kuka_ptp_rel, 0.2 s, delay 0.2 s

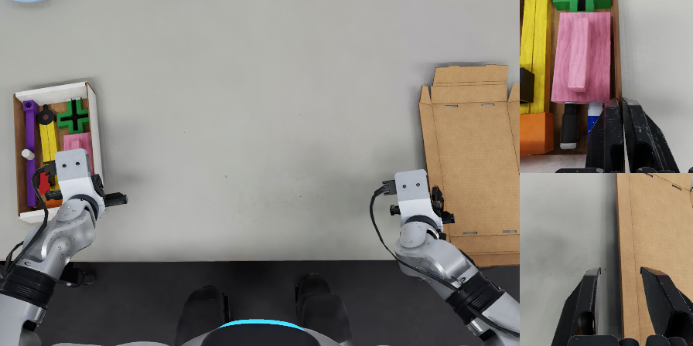R joints -17 -73 34 -26 80 41 -50, 297 -268 53, 71 -28 -64, 4 -90 44, 30. L joints -8 82 -18 -10 -103 35 32, 304 297 49, 64 12 -76, 19 -98 1, 2. Camera 60 6 938, 28 1 -96, 3 -100 0

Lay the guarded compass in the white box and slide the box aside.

R: GRIP(29.6)
L: PTP_REL {A1 0.38, A2 -1.23, A3 1.88, A4 0.49, A5 0.87, A6 1.94, A7 -0.11}
L: GRIP(0.0)
